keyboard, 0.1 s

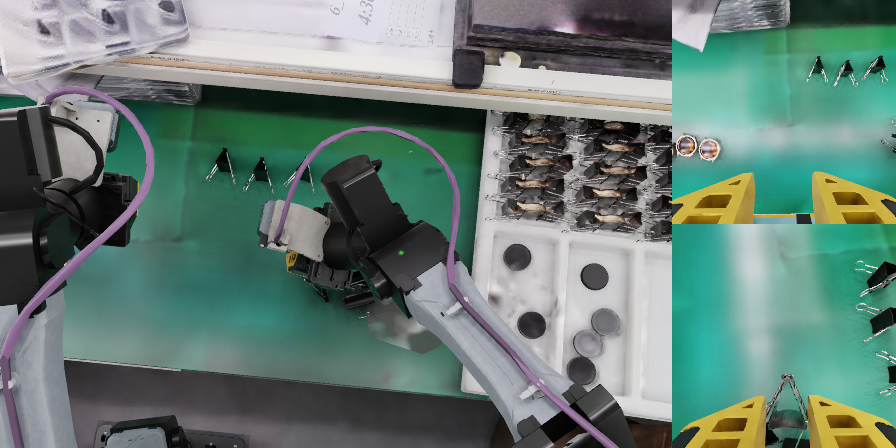R -50 913 224, -63 76 17, 20 -6 98, 17. L -242 737 241, 4 87 49, 99 1 -11, 25. Camera 1046, 0 96 27, 100 0 0

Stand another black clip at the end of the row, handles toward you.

R> d4 f1 w6 e6 x17
